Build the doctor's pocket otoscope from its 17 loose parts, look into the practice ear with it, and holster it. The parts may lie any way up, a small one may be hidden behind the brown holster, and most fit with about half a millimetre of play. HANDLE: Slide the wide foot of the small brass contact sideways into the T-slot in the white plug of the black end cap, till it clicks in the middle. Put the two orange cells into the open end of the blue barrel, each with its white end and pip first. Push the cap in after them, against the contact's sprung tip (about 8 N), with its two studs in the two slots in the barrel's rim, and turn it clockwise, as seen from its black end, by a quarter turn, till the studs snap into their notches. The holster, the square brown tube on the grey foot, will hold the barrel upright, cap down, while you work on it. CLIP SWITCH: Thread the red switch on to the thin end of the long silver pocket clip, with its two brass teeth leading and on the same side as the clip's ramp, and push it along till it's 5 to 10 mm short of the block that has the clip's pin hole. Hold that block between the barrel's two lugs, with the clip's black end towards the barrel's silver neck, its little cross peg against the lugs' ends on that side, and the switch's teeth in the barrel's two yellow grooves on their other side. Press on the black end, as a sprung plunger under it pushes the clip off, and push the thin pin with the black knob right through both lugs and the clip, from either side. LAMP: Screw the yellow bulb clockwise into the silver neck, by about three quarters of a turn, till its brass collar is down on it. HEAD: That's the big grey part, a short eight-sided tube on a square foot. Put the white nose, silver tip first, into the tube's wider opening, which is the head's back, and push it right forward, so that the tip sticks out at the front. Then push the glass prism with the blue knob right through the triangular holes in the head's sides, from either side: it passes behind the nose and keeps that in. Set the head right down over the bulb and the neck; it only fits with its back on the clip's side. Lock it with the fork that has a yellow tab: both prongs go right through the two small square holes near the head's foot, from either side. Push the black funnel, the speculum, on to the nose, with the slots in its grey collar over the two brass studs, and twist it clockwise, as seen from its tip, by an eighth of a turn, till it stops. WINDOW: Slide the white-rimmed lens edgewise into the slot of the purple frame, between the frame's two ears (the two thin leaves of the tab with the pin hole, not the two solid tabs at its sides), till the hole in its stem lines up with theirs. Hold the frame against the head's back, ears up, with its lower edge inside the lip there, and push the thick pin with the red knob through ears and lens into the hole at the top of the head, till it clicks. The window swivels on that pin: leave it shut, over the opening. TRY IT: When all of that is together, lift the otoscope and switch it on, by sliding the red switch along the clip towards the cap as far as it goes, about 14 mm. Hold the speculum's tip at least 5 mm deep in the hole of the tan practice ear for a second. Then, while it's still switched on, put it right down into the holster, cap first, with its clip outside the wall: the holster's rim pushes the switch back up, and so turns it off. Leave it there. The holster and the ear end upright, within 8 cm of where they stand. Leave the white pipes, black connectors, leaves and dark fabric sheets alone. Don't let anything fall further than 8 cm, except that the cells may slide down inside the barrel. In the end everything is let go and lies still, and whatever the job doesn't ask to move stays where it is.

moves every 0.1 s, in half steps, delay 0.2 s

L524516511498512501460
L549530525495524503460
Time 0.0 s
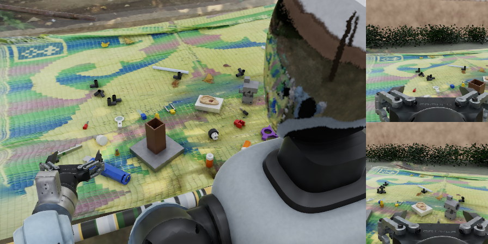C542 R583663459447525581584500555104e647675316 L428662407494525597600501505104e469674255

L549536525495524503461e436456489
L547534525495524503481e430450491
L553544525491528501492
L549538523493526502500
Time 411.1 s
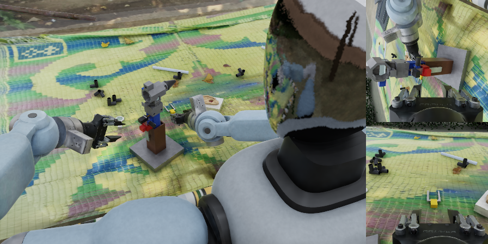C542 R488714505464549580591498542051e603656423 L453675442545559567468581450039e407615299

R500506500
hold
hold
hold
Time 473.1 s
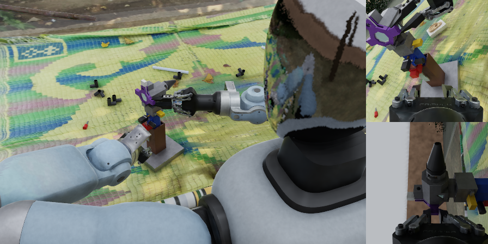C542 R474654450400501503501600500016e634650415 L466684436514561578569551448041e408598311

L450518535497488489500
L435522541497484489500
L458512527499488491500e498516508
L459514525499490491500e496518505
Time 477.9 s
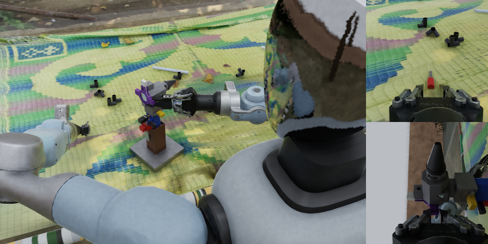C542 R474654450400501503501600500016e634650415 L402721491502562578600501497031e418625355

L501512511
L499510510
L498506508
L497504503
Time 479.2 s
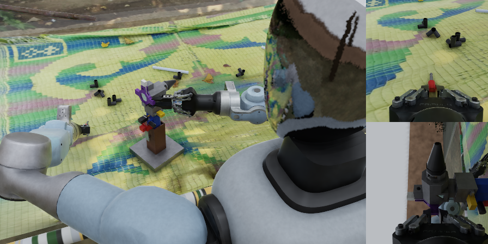C542 R474654450400501503501600500016e634650415 L402723494501561579600502497013e420627358

L501502498500500500487
hold
hold
hold
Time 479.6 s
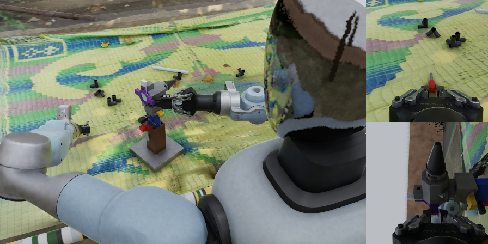C542 R474654450400501503501600500016e634650415 L402723494501561579600502497013e420626357

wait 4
L507460490500504500490
L516420482500508500490
L532398472506516502490
L554408462508522502490
L564424448504526499490e467468423
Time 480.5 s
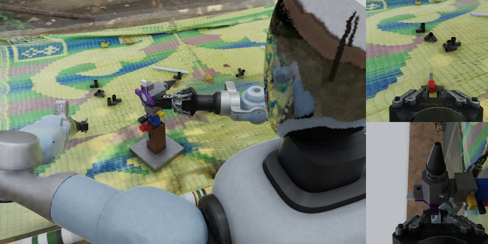C542 R474654450400501503501600500016e634650415 L403714491504561579600503493013e416621352

L566424449504526499490e472476422
L561420450507524498490
L566420449505524497490
L562420448504524499490
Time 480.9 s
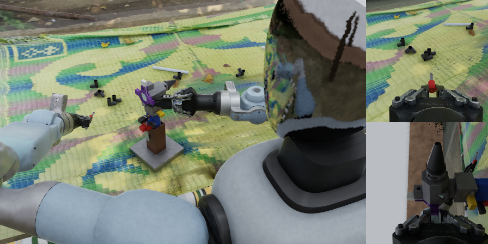C542 R474654450400501503501600500016e634650415 L414699480517559579597504476013e410614337

L562422448504524499490
L560424447503522497490
L561424445503522497490
L560422447503524497490e496500444
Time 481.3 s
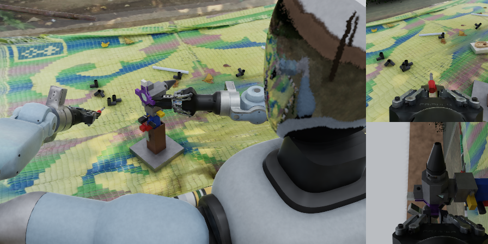C542 R474654450400501503501600500016e634650415 L427684469531557576592504460013e407609324

L558422447503524497490e497504449
L558420449504522495490
L558422447504524495490
L560420449504524495490
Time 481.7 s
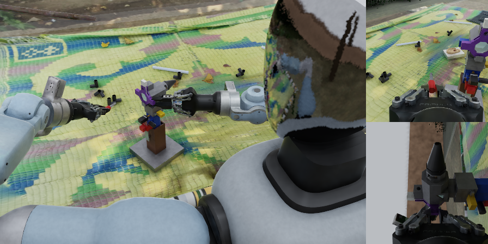C542 R474654450400501503501600500016e634650415 L438672459543555571585502447013e406608314

L557422451504524495490
L546444474503516497490
L530468499502508499490
L526482504e500506508
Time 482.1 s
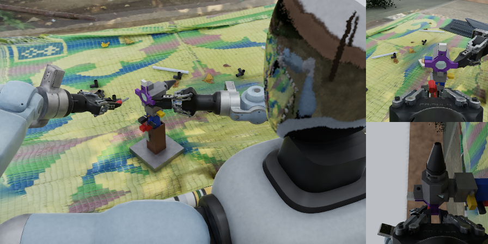C542 R474654450400501503501600500016e634650415 L450657448558552563574499433013e407607307

L520484504e500508506
L516490503502504499490
L514492502
L513492504
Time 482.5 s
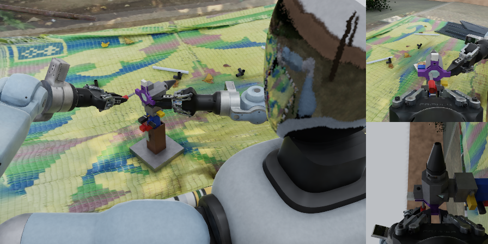C542 R474654450400501503501600500016e634650415 L456653448560551561571500430013e407607308

L513490504500502500490
L513490504
L507490504
L501492502
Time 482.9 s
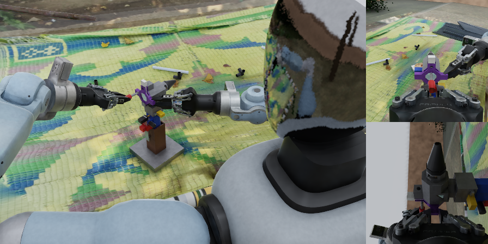C542 R474654450400501503501600500016e634650415 L458652448562551560570500429013e406607309

L499494502
L501494502
L502496501
hold
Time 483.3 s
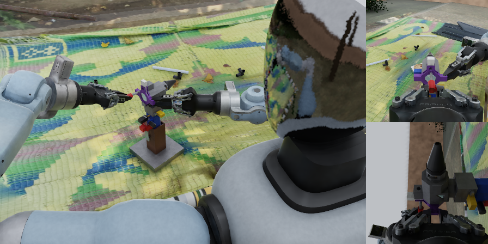C542 R474654450400501503501600500016e634650415 L459652448562551560570500428013e406607309

hold
L499496502
L499496502
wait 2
L503500505502500499490
L507502511503500497490
L507506511
L503506505
hold
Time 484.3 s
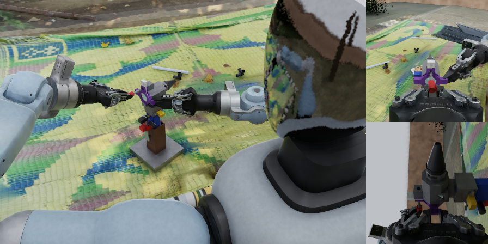C542 R474654450400501503501600500016e634650415 L460651449562549561570500428013e406607310

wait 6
L502500501503502497490
L501500502504504495490
L499504502
L501502502
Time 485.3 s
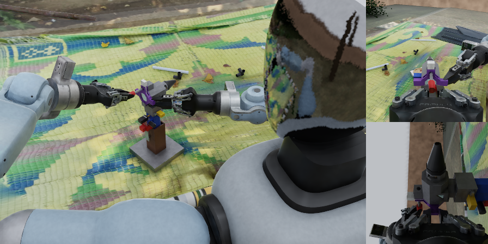C542 R474654450400501503501600500016e634650415 L461651450564547561569500428013e406607311

L506500502
L506500502
L506500502
L506502502
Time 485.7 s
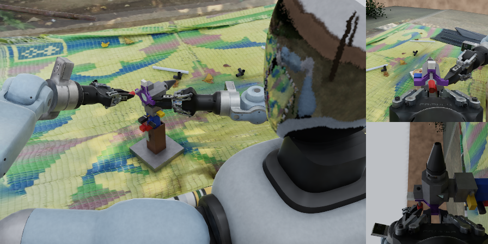C542 R474654450400501503501600500016e634650415 L461651451564547561569500427013e406607311

L506502502
L506500502
L506500502
L505500504
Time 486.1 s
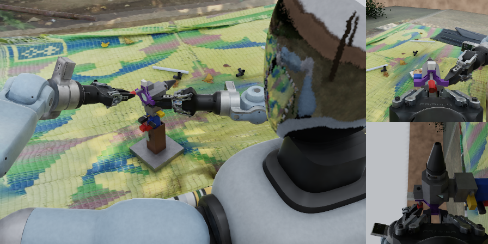C542 R474654450400501503501600500016e634650415 L461651451564547561569500427013e406607312

L508500507
L512500510
L510500507
L510500507
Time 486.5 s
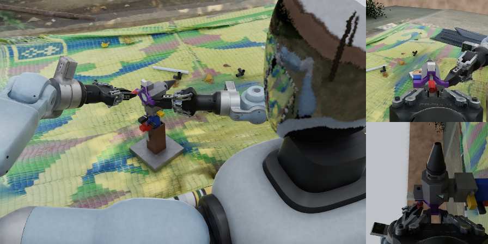C542 R474654450400501503501600500016e634650415 L462651452565547560569499427013e406607313

L510500509
L510500507
L510498509
L512500510
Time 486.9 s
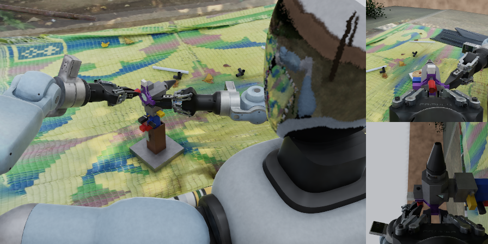C542 R474654450400501503501600500016e634650415 L464652454565547561569500427013e406607315

L510500507
L508498507
L512498510
L512498510
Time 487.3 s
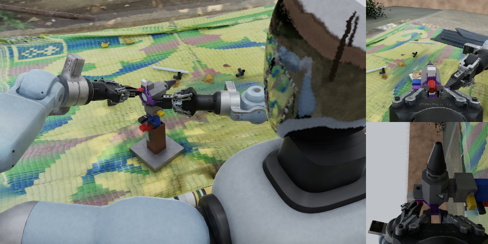C542 R474654450400501503501600500016e634650415 L466652455564547561569499427013e407607317

R499500496 L509500505
L504500501
R499500496 L500500500
R499500496
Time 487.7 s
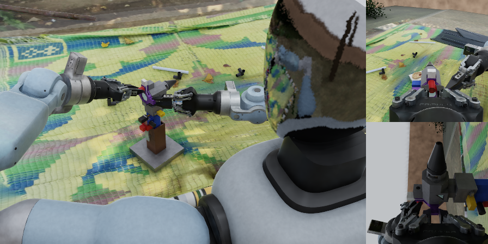C542 R474654451400501503501600500016e634650415 L467652457564547561569499427013e407606318

R499500496
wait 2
L502500501500500500514
L500500500500500500509
L500500500500500500507
R501500504
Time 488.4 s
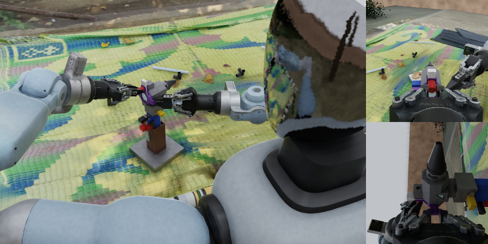C542 R474654450400501503501600500016e634650415 L466652457564547560569499427018e407606318

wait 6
R499500502500502500514
R499500502500502500509
R500500500500500500507
hold
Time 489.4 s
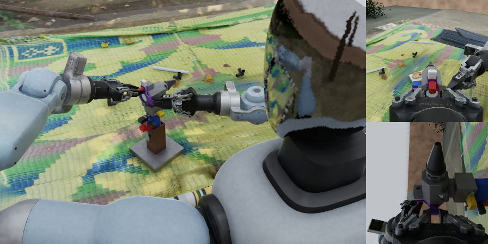C542 R474654450400500503500600500020e634650415 L467652457564547560569499427022e407606318

hold
hold
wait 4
R523500501502500499540 L497498497
R544500499502500499540 L494498494
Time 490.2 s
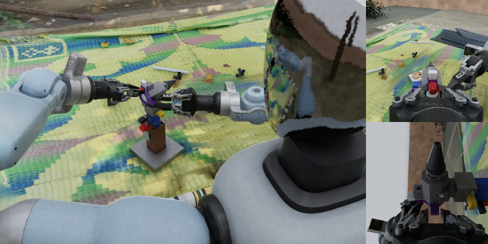C542 R474654450400500503500600500024e634650415 L467652457565547560569499427022e407606318

R549496498508502494540 L490496491
R540492491514502490534 L490496491
R524484489519502487523e527486487 L488496492
R512480489522502484511e517490493 L488498492
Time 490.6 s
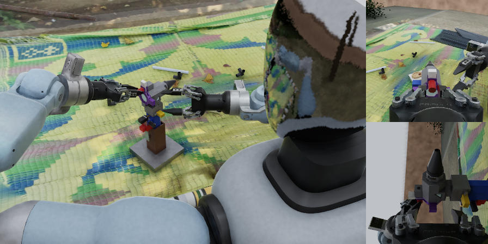C542 R481655450400503504503600503065e639647413 L466651455565547560569499427022e407607317

R502478488522502482500 L488498492
R499478489524504482500 L488498490
R495474490526502483500 L488500490
R495480488524502482500 L490502491
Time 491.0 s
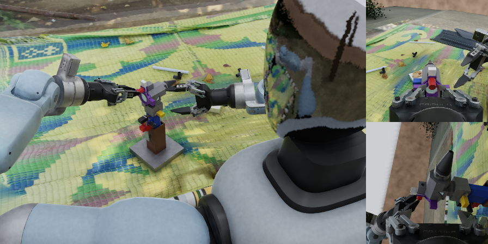C542 R484652449402516508518597519087e644643412 L463651453565546560569499427022e406607315

R495478490526502483500 L490504491
R496480486527502481500 L490504491
R493478488527504479500 L490504491499498502500
R492478485527502479500 L490502491
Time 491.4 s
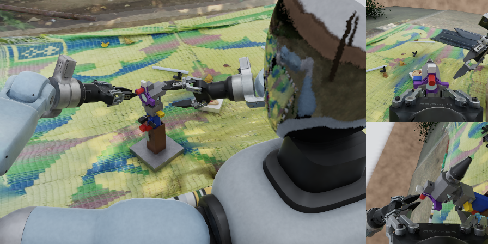C542 R483649448405528515531588536087e643639414 L462651451565547560569499427022e406607312

R492476485527502479500e475488521 L491508489
R493478488530502478500e470488522 L490514491
R490472484530502478500 L490516491500498500500
R491474487530502478500 L490518491
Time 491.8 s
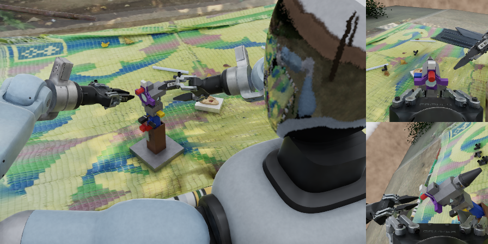C542 R482647447411538524545575548087e640635418 L460651450564547561569500428022e406607310

R492476485530502478500 L493518489499496502500
R493478488530502478500 L493518489
R492476485530502478500 L493520488
R493478488530502478500 L491524489498498501500
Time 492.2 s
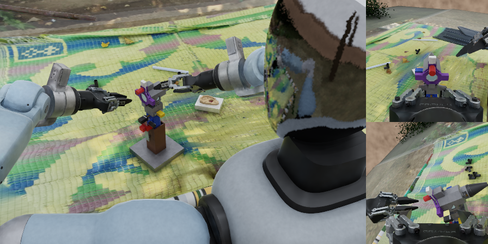C542 R481642445420547537559552562087e631630424 L458653448562547563571500429022e406608307

R491480487530502476500e442476526 L489526488497496503500
R493482489530504476500e438472525 L487528488499496504500
R488482490530502478500 L487530488499496504500
R489486495530502478500 L487530488499496502500
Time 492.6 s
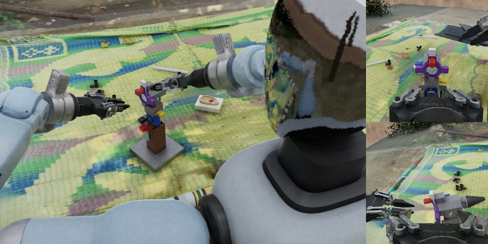C542 R480638444430551550568526569087e620623430 L456657446561548563572501430022e407609305

R487502502522502484500 L493522489
R483514507511500491500 L494516492498498501500
R488520511506502495500e489472503 L497512495
R491514510503502497500e493466502 L497510497
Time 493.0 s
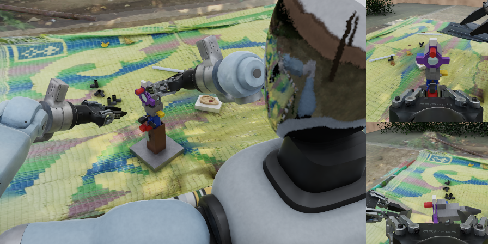C542 R477637443437549560571505570087e609618433 L454661444559549565573502432022e407610302

R493510508506500495500 L497510497499498502500
R491510508 L495510496
R492512506503500497500 L497510497
R492512506504500495500e489476501 L497510497
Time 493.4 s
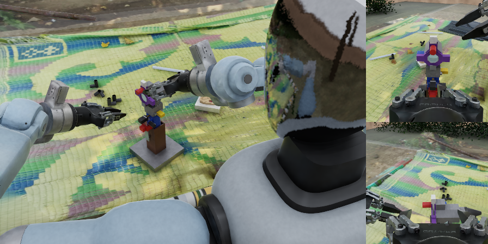C542 R475640446439549562572501570087e607614434 L453662443558549565574503433022e407610301

R495510503e494470500 L497508497
L496506499
L498506499
L498504499
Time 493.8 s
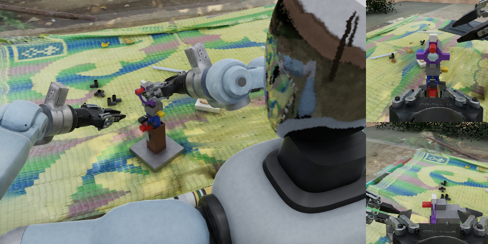C542 R474641446440549563572498570087e605611434 L453663443558549565574503433022e407610301

L498504499
L498504499
L498504499
L498504499
L498504499
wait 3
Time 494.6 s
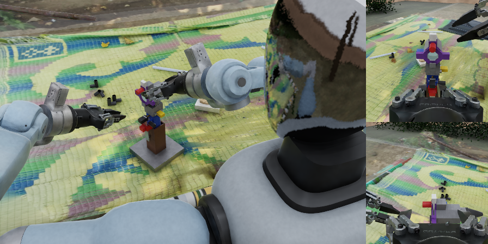C542 R474642446440549563572498570087e605610434 L453663443558550565574502433022e407610301

hold
R493508508500500500486
R485514516500500500486
R483520522500502500490
R483520522
R490514512e494492500
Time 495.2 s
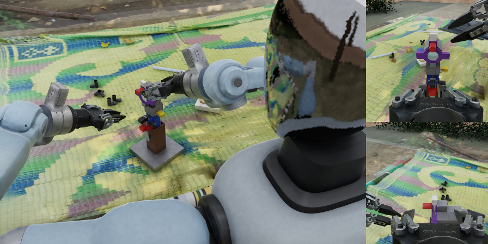C542 R472643448440549563572498570075e604611434 L453664443558550565574502433022e407610301

R490510512e496488501
R488508513
R489510515
R495506509
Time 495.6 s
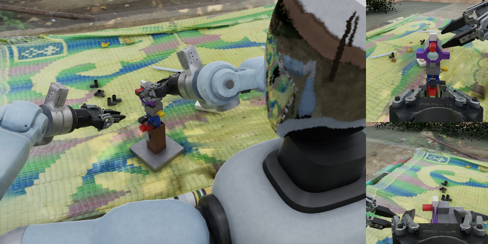C542 R469645451440549563572498570074e602610435 L453664443558550565574502433022e407610301

R496508507
R493508508
R493512510
R493510510
